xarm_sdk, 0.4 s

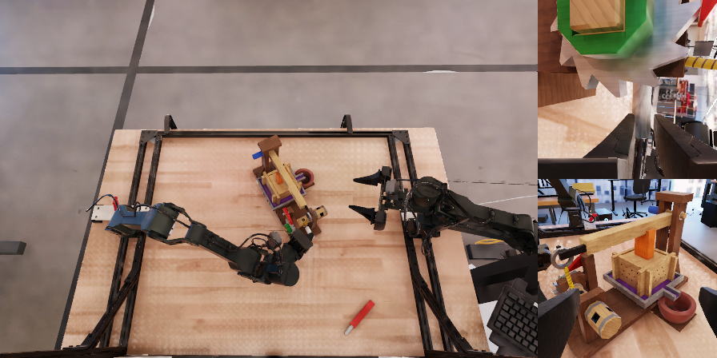R 60 -231 181, 24 95 -21, 97 -25 0, 78. L -41 -104 80, 64 -70 -32, 17 -27 95, 11. Camera -298 5 1043, 43 1 -90, 1 -100 -1
right.set_servo_cartesian([59.7, -231.0, 180.7, -178.7, -77.9, 74.2])
right.set_gripper_position(830)
left.set_servo_cartesian([-40.9, -104.4, 80.0, 108.5, -3.4, 41.5])
left.set_gripper_position(121)

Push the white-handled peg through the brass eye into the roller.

right.set_servo_cartesian([59.8, -231.1, 180.8, -178.6, -77.9, 74.2])
right.set_gripper_position(844)
left.set_servo_cartesian([-35.6, -101.8, 79.3, 108.1, -3.7, 42.2])
left.set_gripper_position(0)
